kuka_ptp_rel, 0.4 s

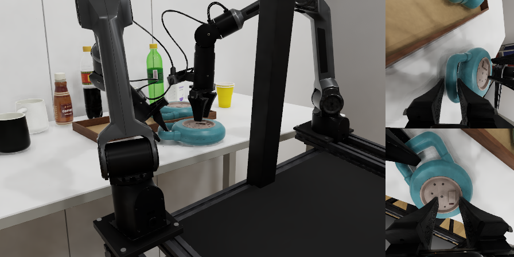R joints 47 101 -70 -3 61 21, 239 -62 68, 5 3 -100, 46 -89 0, 41. L joints -22 108 -63 -50 50 42, 285 44 24, -12 -63 -76, -48 -64 61, 28. Camera -533 597 315, 75 -61 -27, -63 -77 0

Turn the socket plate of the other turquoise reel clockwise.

R: PTP_REL {A1 -0.96, A2 1.81, A3 -1.15, A4 0.45, A5 0.36, A6 -51.39}
R: GRIP(42.2)
L: PTP_REL {A1 -0.03, A2 -0.11, A3 0.09, A4 0.16, A5 -0.02, A6 0.22}
L: GRIP(0.0)
